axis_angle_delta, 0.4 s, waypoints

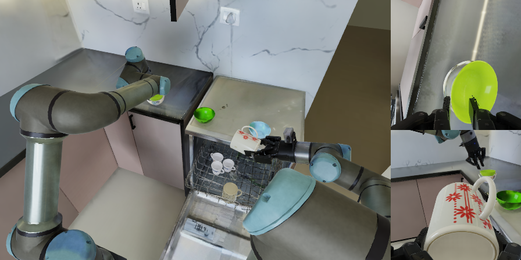R 548 -88 -458, 14 92 -36, 98 -18 -9, 77. L 805 500 -510, 42 10 -90, 87 22 43, 27. Camera -83 -106 199, 68 26 -69, 36 -93 0

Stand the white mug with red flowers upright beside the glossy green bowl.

right position: 0.2 -1.3 2.1; rotation: 0.61 0.47 -0.64 8.1; gripper: 3.7
left position: 0.0 0.0 0.0; gripper: 2.6
